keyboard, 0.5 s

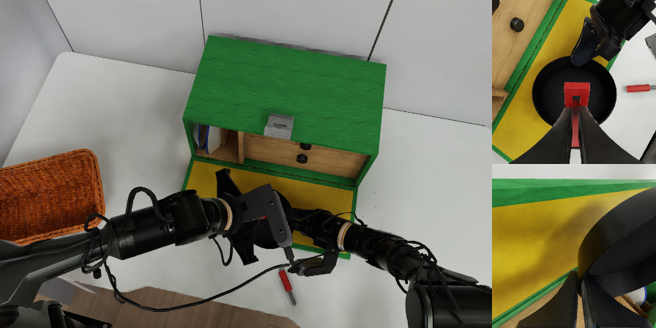R 101 900 299, -68 56 48, -70 -68 -20, 3. L 16 761 254, 44 84 30, 30 18 -94, 5. Camera 990, 0 91 42, 100 0 0

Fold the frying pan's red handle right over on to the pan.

R> x3 L> d23 f43 w16 k1 q1 j3 x1
